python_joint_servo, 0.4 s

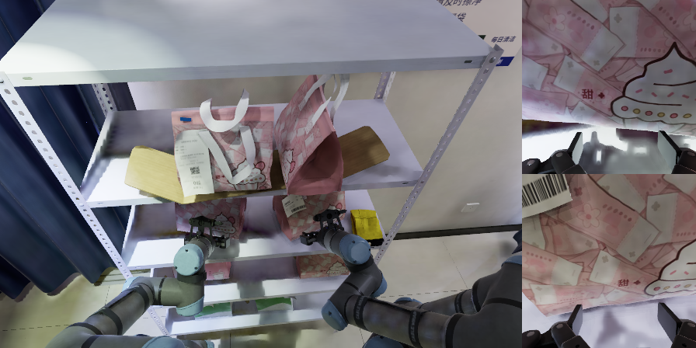R joints -44 -75 -152 -2 71 21, 433 -198 45, 65 21 -73, 31 -95 0, 88. L joints -91 -76 -153 2 88 1, 405 181 44, 68 -5 -73, -6 -100 1, 88. Camera -213 -3 1062, 67 0 -74, 1 -100 0
right.servo_j([-0.767, -1.316, -2.659, -0.043, 1.245, 0.365])
right.gripper.move(0.088)
left.servo_j([-1.591, -1.320, -2.675, 0.032, 1.544, 0.021])
left.gripper.move(0.088)

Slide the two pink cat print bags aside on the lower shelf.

right.servo_j([-0.768, -1.446, -2.586, 0.016, 1.195, 0.407])
left.servo_j([-1.650, -1.458, -2.602, 0.120, 1.620, -0.057])
